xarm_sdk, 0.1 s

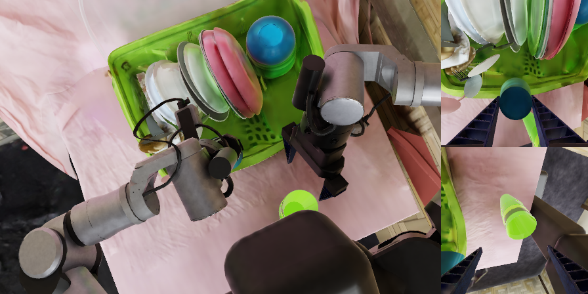R 210 -182 262, -30 16 -94, -95 -14 28, 100. L 348 -54 226, 31 -30 -90, -8 -95 29, 48. Camera 134 48 1278, 20 -10 -97, -44 -90 0
right.set_servo_cartesian([209.9, -182.5, 261.8, 163.7, 11.2, -84.9])
right.set_gripper_position(825)
left.set_servo_cartesian([348.5, -54.5, 226.5, 162.4, -19.0, 0.8])
left.set_gripper_position(394)

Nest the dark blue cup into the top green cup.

right.set_servo_cartesian([224.0, -162.1, 268.1, 159.0, 15.4, -92.1])
right.set_gripper_position(828)
left.set_servo_cartesian([329.4, -41.7, 241.9, 155.3, -14.2, 4.8])
left.set_gripper_position(255)
